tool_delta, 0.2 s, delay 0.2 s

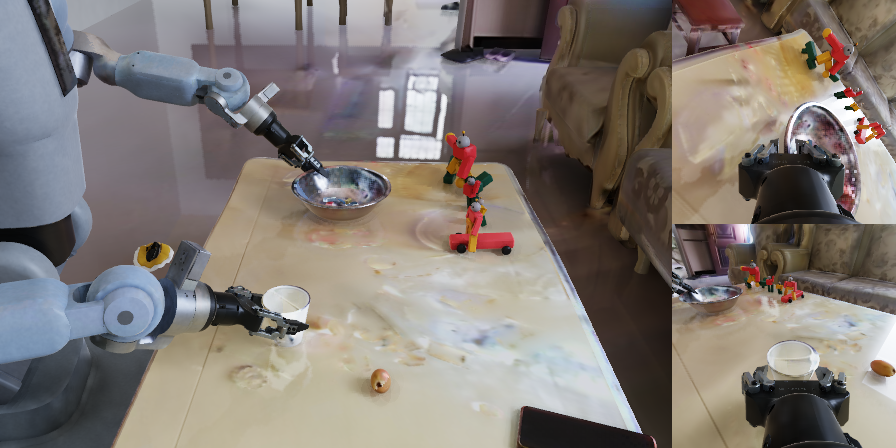R -74 611 806, 66 50 56, 65 0 -76, 79. L -33 610 1348, 72 68 -11, 47 -60 -65, 28. Camera 656, 0 48 88, 100 0 0

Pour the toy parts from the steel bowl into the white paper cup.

R500500500500500501492 L500500500500500501492
